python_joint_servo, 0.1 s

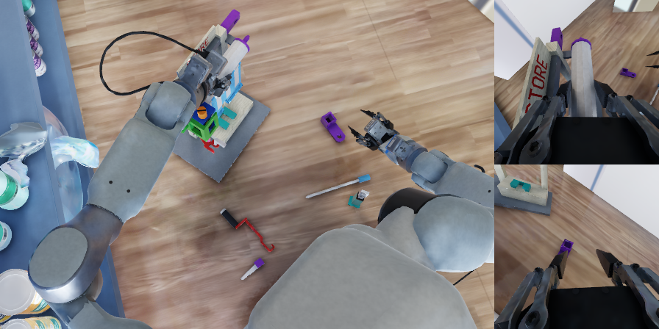R joints 66 -53 -139 84 19 15 2, 239 -546 123, 80 -17 -57, 7 -93 37, 57. L joints -16 -89 71 -66 -66 30 12, 538 -306 365, 21 -66 -72, -98 -17 -14, 43. Camera 116 44 1433, 19 -20 -96, -72 -69 0
right.servo_j([1.159, -0.924, -2.425, 1.468, 0.323, 0.260, 0.034])
right.gripper.move(0.057)
left.servo_j([-0.285, -1.553, 1.235, -1.149, -1.156, 0.517, 0.217])
left.gripper.move(0.043)

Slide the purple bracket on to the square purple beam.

right.servo_j([1.217, -0.964, -2.447, 1.371, 0.376, 0.351, -0.012])
right.gripper.move(0.058)
left.gripper.move(0.000)
